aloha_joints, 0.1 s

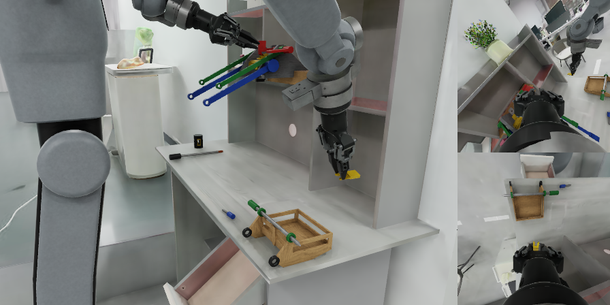R joints 39 27 -103 97 -45 28 -23, 528 -325 153, 37 20 -91, 7 97 24, 22. L joints 109 65 -72 -137 -106 6 -51, 470 -28 427, 81 -43 -40, -58 -51 -64, 17. Camera 25 -881 410, 38 88 -28, 92 -40 0
[1.896, 1.127, -1.257, -2.393, -1.845, 0.110, -0.893, 0.16, 0.678, 0.473, -1.790, 1.697, -0.787, 0.487, -0.408, 0.21]

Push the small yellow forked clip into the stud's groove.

[1.875, 1.124, -1.193, -2.382, -1.670, 0.149, -0.791, 0.16, 0.712, 0.425, -1.776, 1.708, -0.922, 0.587, -0.248, 0.00]
